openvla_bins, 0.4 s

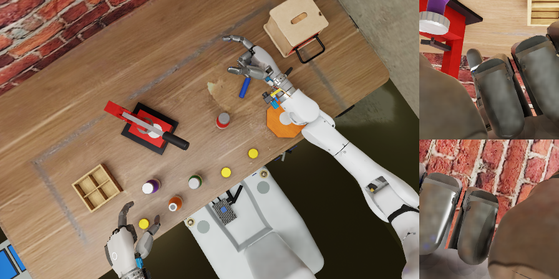R 50 -236 803, -99 9 -9, 12 89 -44, 95, tips -79 -107 231, -80 -222 230, -33 -144 134, -12 -146 130, 7 -153 122. L -192 219 811, 25 -43 87, -89 -45 3, 71, tips -64 124 220, -65 210 220, -24 149 122, -4 151 119, 16 156 110. Camera 979, 1 -7 -100

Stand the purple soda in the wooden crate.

128 128 128 128 128 128 255 128 128 128 128 128 128 128 128 128 128 128 128 128 128 128 122 126 155 127 129 127 189 128 128 128 128 128 128 128 128 128 128 128 128 128 128 128
